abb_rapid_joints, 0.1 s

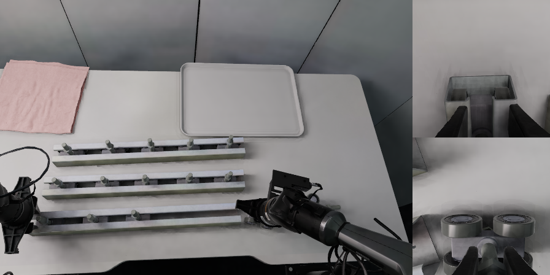R joints 42 83 -30 -14 40 68, 175 -198 68, 15 -6 -99, -26 -96 2, 18. L joints 20 85 -27 -1 38 -71, 173 369 54, 0 0 -100, 100 3 0, 29. Camera 28 22 843, 42 -9 -90, -3 -100 9
T_ROB_R: MoveAbsJ [41.8,82.7,-30.1,-14.4,39.7,67.6], vmax, fine, tool0;
T_ROB_R: g_MoveTo 17.6;
T_ROB_L: MoveAbsJ [19.8,84.7,-27.4,-0.8,37.7,-71.2], vmax, fine, tool0;
T_ROB_L: g_MoveTo 29.4;

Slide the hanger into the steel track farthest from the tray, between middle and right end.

T_ROB_R: MoveAbsJ [42.1,82.8,-30.8,-13.8,40.0,68.0], vmax, fine, tool0;
T_ROB_R: g_MoveTo 0.0;
T_ROB_L: MoveAbsJ [20.1,86.4,-27.2,-1.3,37.4,-70.8], vmax, fine, tool0;
T_ROB_L: g_MoveTo 30.2;
